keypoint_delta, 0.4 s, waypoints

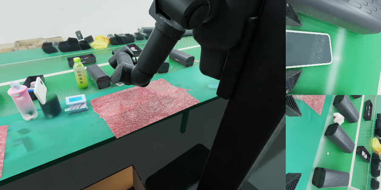R 426 347 1033, -64 57 52, 65 2 76, 108. L -179 547 1015, -39 81 44, 74 -1 68, 91. Camera 552, 0 55 83, 100 0 0

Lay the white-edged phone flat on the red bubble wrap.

L501499501480501481521501520
